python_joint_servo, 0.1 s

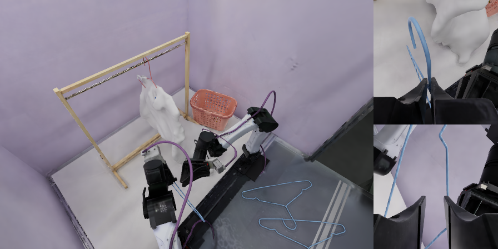R joints 60 90 49 51 -60 -66, 98 133 284, -51 86 9, 28 7 96, 27. L joints -30 48 71 -56 10 -16, 179 158 304, 62 -56 -56, -47 -83 31, 6. Camera -105 333 990, 44 -46 -77, -72 -70 0
right.servo_j([1.046, 1.572, 0.849, 0.887, -1.044, -1.148])
right.gripper.move(0.027)
left.servo_j([-0.526, 0.845, 1.238, -0.986, 0.178, -0.273])
left.gripper.move(0.006)

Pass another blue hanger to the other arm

right.servo_j([1.121, 1.339, 0.725, 0.726, -0.960, -1.197])
left.servo_j([-0.533, 0.842, 1.202, -0.864, 0.143, -0.231])
left.gripper.move(0.000)
